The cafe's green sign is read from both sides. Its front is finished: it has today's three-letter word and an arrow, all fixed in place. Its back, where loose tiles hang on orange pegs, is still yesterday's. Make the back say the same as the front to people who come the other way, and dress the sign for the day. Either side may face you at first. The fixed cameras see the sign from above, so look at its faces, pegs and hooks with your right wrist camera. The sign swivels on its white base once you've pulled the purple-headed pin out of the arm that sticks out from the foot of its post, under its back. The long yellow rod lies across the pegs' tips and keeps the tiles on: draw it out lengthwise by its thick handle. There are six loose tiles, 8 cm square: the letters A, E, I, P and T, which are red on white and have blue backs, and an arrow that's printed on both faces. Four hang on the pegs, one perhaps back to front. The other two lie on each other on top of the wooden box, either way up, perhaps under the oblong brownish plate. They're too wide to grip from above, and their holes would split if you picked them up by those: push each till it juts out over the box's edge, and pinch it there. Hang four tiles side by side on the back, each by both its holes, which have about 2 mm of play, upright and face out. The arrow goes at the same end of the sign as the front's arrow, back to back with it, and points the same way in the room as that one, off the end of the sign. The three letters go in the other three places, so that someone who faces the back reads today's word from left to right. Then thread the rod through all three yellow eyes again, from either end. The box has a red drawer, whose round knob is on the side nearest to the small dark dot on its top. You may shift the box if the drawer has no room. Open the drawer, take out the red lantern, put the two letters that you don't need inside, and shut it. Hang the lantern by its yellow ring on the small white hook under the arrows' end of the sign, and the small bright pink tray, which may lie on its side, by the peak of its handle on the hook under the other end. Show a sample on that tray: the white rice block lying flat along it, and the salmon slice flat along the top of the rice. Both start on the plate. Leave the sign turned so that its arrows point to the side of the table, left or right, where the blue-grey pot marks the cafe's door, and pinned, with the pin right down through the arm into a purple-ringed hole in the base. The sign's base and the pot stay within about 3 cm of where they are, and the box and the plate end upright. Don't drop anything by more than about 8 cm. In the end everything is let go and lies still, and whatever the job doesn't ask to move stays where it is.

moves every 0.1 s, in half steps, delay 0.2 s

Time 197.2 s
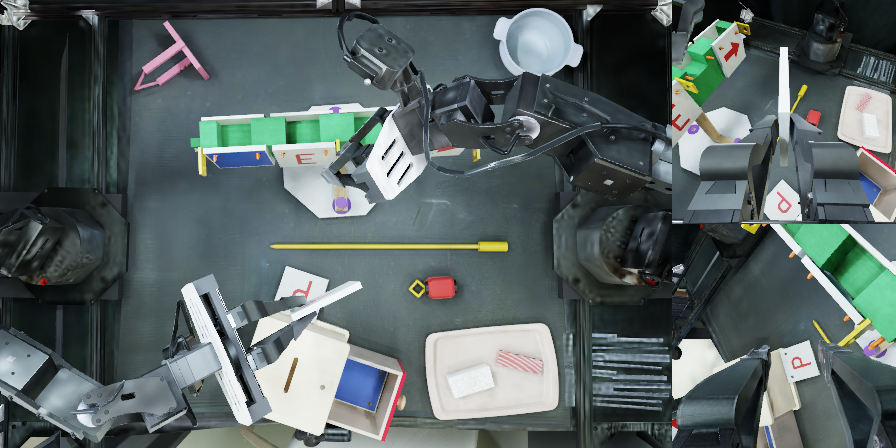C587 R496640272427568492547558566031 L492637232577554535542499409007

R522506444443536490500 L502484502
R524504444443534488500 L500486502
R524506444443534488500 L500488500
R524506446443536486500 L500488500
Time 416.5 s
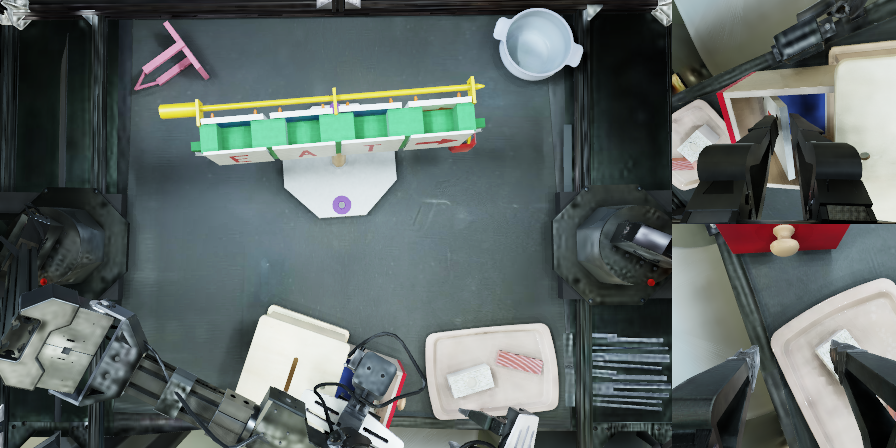C587 R544695178446582519533499595047 L505695184517598495411518542009

hold
hold
hold
hold
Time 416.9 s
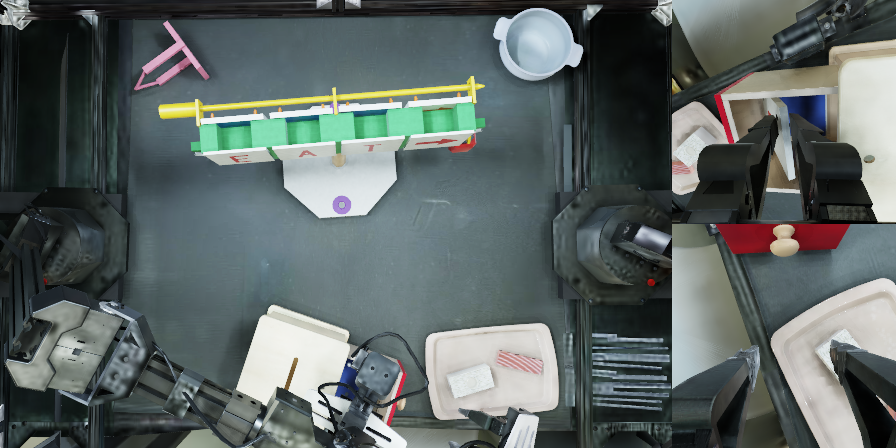C587 R544695178446582519533499595047 L505696184516599495411516542009

hold
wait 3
L500500502500500500514
L500500502500500500512
L500500502500500500509
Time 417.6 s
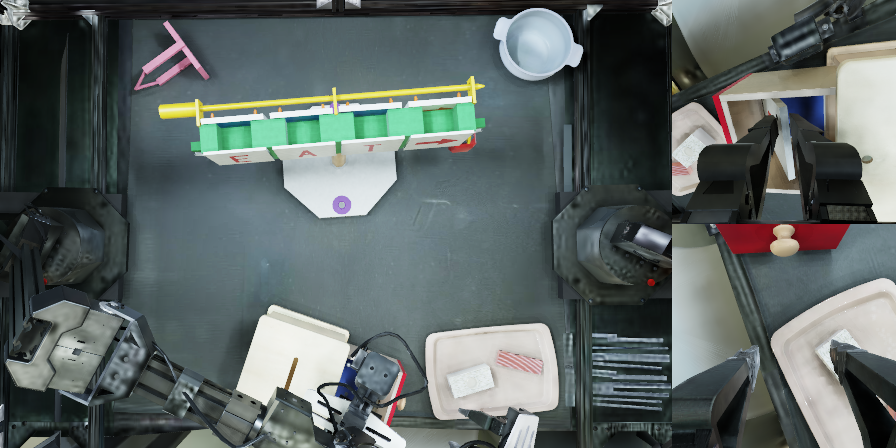C587 R544695178446582519533499595047 L505696184515599495411515542010

hold
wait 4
L492470503
L483440504
L481416528494492501500
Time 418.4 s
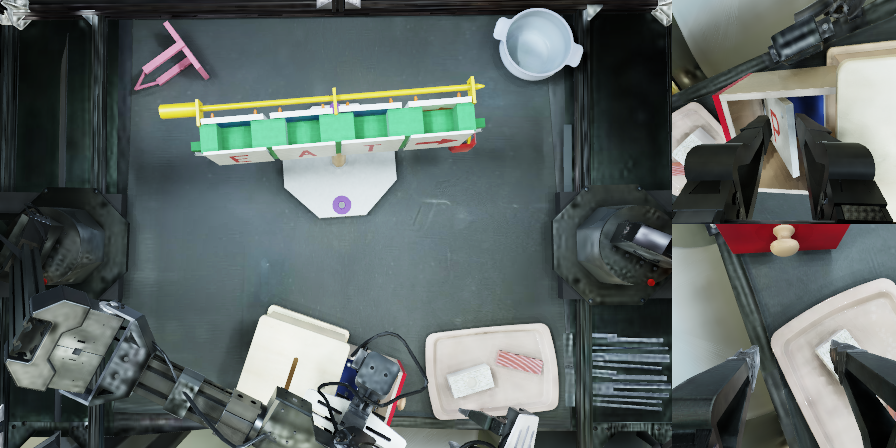C587 R544695178446582519533499595047 L505696184515599496411515542020

L485400547490484501500
L485404585483470506500
L484412617480460514500
L478414630476454514505
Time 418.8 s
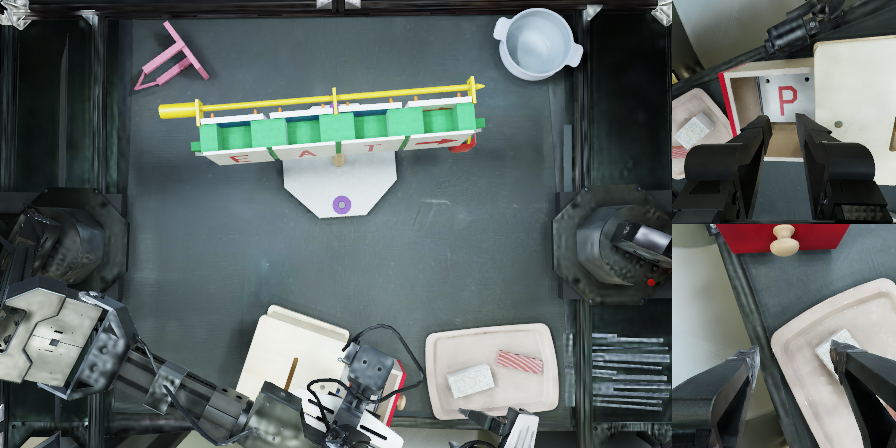C587 R544695178446582519533499595047 L502684189512599493408514537020

L474416632477452512505
L469416625475454507500
L466418619475456505500
L464422619476454502500
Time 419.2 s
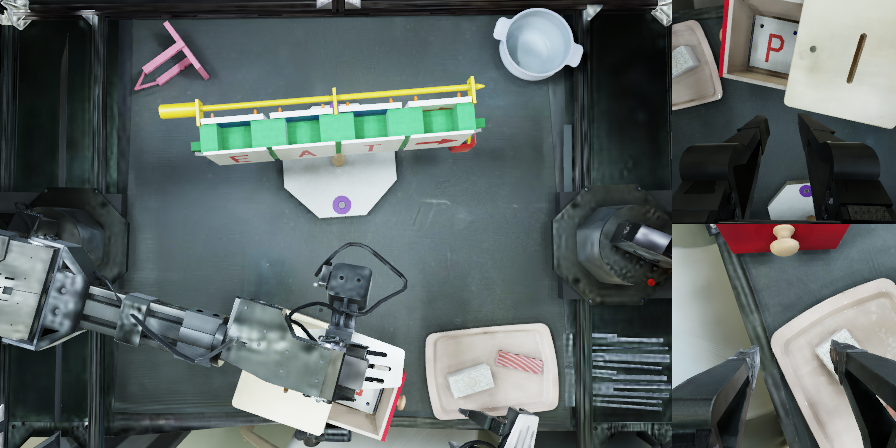C587 R544695178446582519533499595047 L500670212508598483401510509024

L463424621478452498500
L463428623479452494505
L461432623481452492505
L461438625481448488500
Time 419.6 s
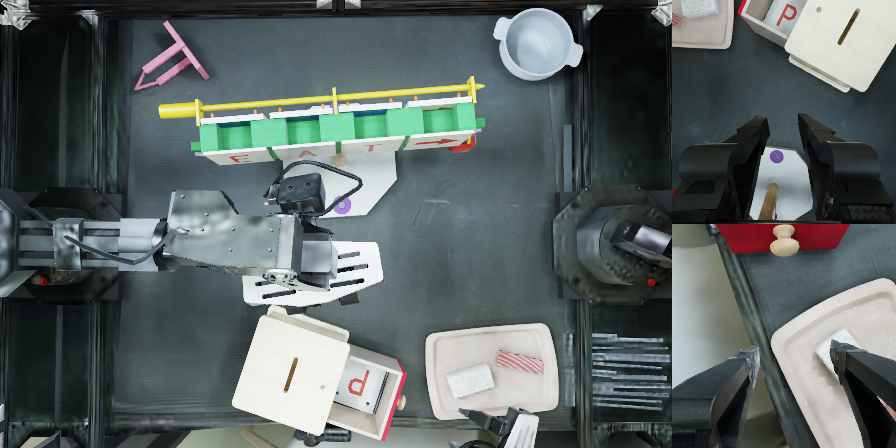C587 R544695178446582519533499595047 L495657232513596474402509483024

L459440624481446486500
L457448626482442484500
L457456628482440482500
L452466630482438482506
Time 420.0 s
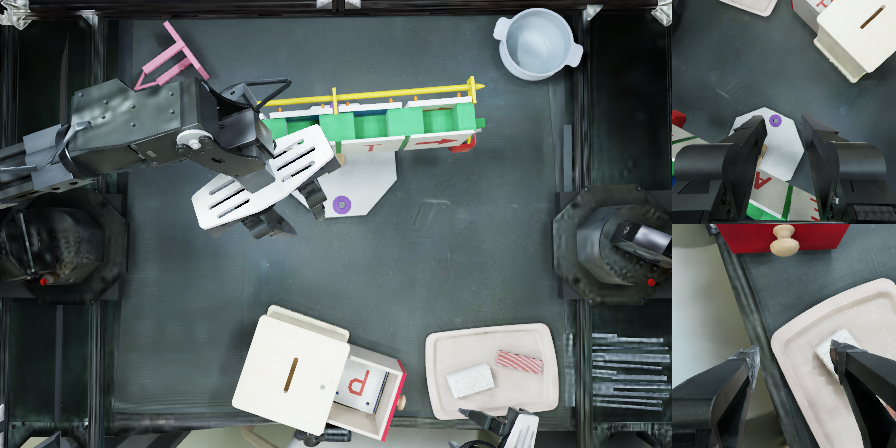C587 R544695178446582519533499595047 L488644258532590470415513449028

L450472632480436480506
L444486633480434480505
L440496631478432480500
L431518624478434482500
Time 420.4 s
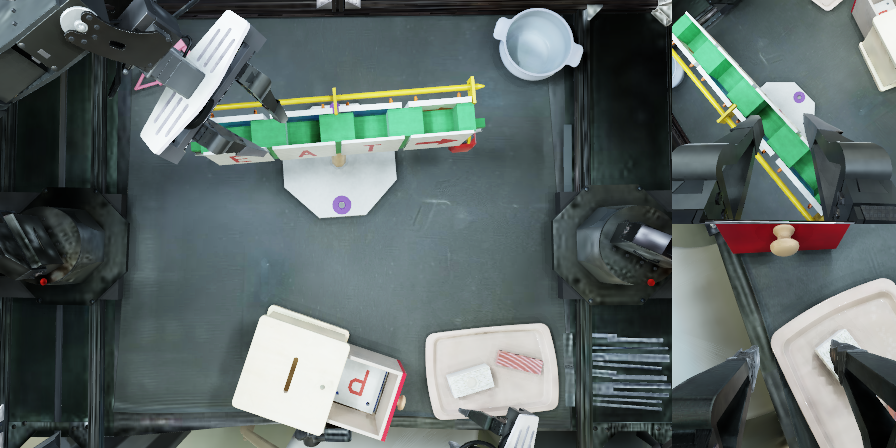C587 R544695178446582519533499595047 L479636283553582479443516419034

L423534619478436482500
L415554604480440484505
L408568593481442488505
L402586570485450492500
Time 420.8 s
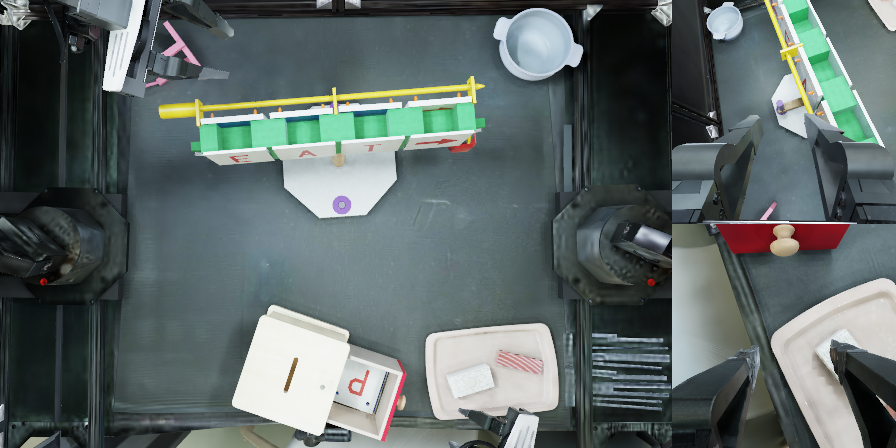C587 R544695178446582519533499595047 L466638305568574495481510402036

L400598556486454495500
R485512505 L400608538488458497500
R471526511 L399612528488458499500
R456534518 L398616516488456501500
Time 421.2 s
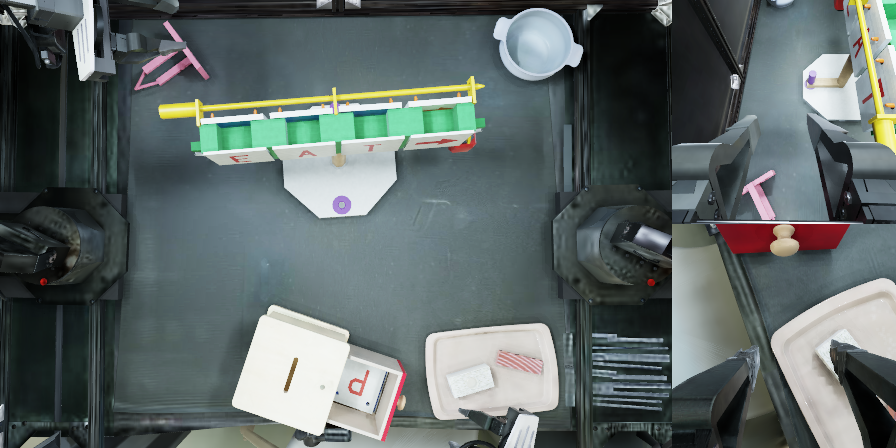C587 R543695178446582519533499595047 L448652318570570512512504401039

R454536521 L396616509488454503500
R456538522 L395616501490452503500
R458538520 L394618495488450503500
R462532518 L422608496490460503500
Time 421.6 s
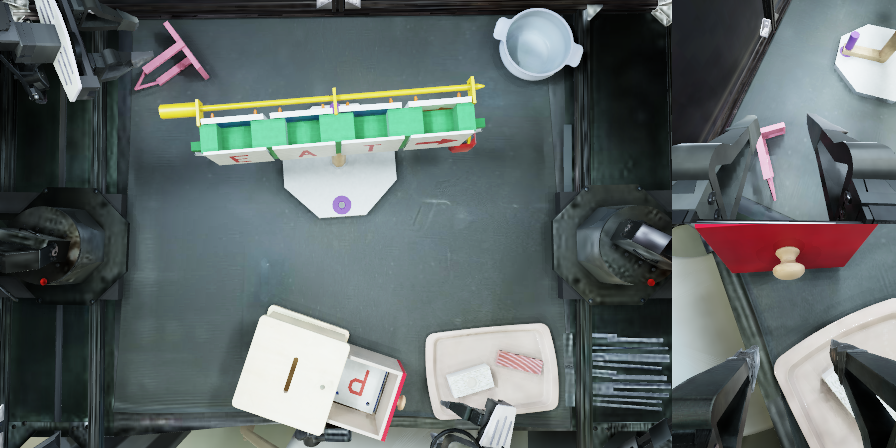C587 R536700180446582519533500594047 L429670322564572527538501407039

R464524518 L454598499490470501500
R464520514 L493590507490484499500
R465518512 L517588512490490499500
R475510505 L517562506490494499500
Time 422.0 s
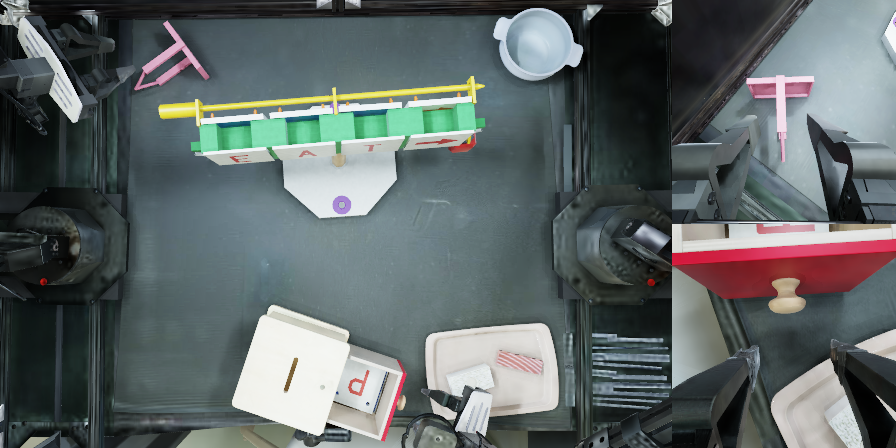C587 R530705183447582519534500594047 L416686322555574539557501418039

R488502501 L515538495490498499500
R494498497 L507524493490500499500
R494496497 L505522490492500499500
R496496496 L505520490492500499500
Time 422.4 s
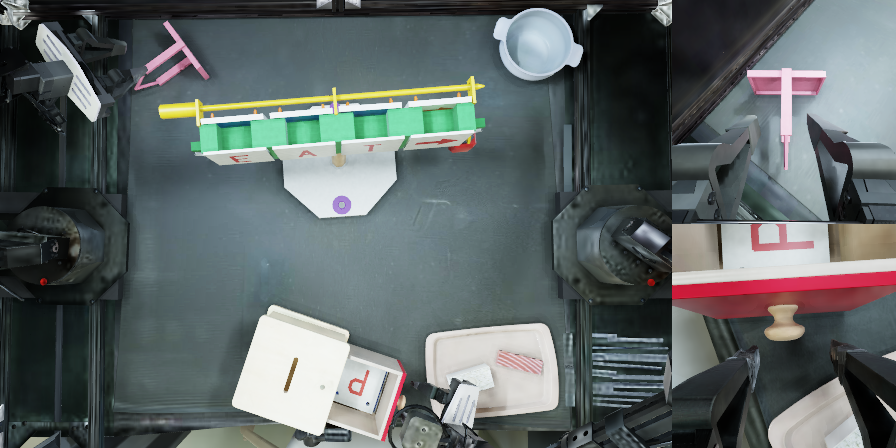C587 R526707184447582520534499594047 L418692325554574540560500420039

R498498496 L505520490492500499500
R498496496 L505520490492500499500
R496498498 L505520490492500499500
R496498498 L505520490492500499500
R496496498 L505520490492500499500
R498498496 L505522488492500499500
R498498496 L505522488492500499500
R498498498 L505520490492500499500
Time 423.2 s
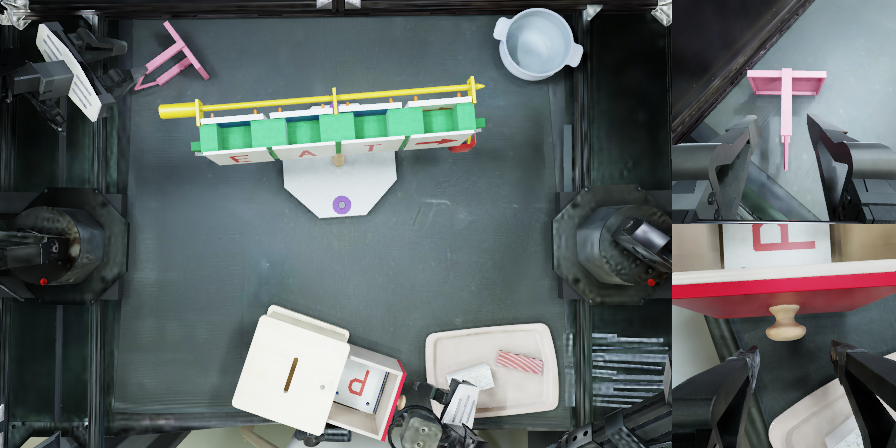C587 R526707184447582520534499594047 L418693325554574541560500420039

R498498498 L505520490492500499500
R498498498 L505520490492500499500
R496496498 L505520490492502499500
R498498498 L505520490492502499500
R496496498 L503520490492500499500
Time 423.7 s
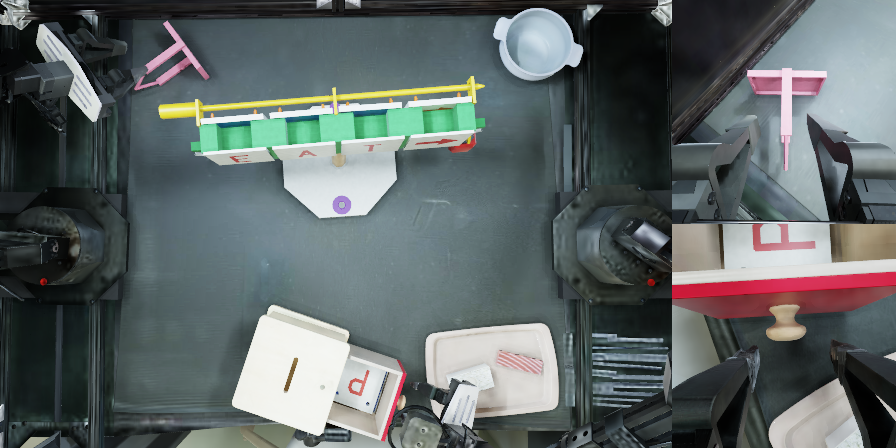C587 R526707184447582520534499594047 L418693325554574541560500420039

R498498498 L505520490492500499500
R498498498 L505518492492500499500
R498498498 L503520490492500499500
R498498498 L503520490492500499500
R498498498 L505520490492500499500
L505518492492500499500
L503520490490500499500
R475498507 L507530493490498499500
R452498515 L513538493488500499500
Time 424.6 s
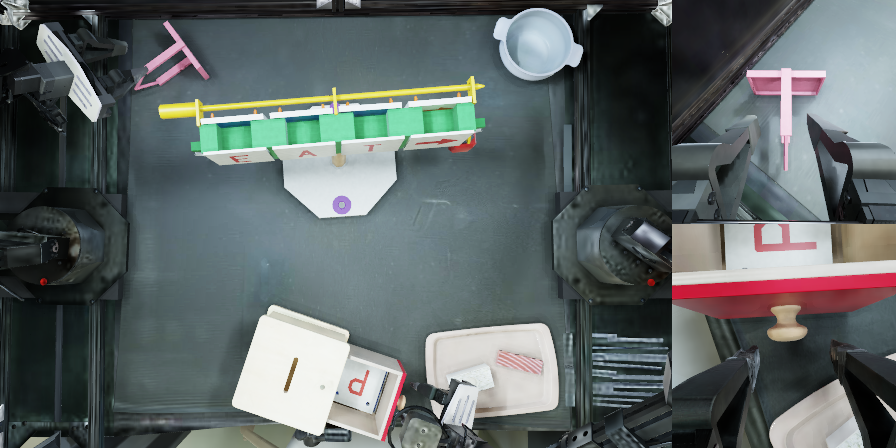C587 R526707184447582519533499594047 L418693325554574540559501420039

R437498524 L517542496488500501500
R433498525 L519544494488500501500
R433500523 L519540496490500499500
R431498523 L518538500490500499500
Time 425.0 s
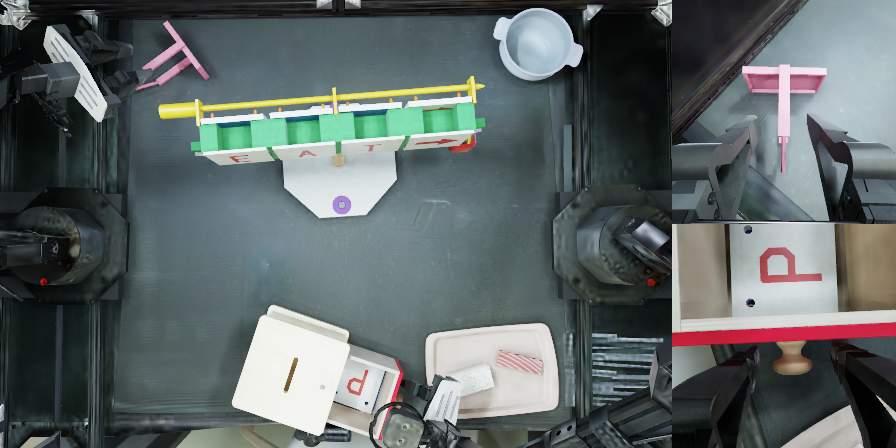C587 R519707186446582519532499595046 L419696325554575539560498420039

R435500523 L516536500492500499500
R444498520 L516532500492500499500
R456498518 L516526502494498499500
R465498512 L514526501494500499500
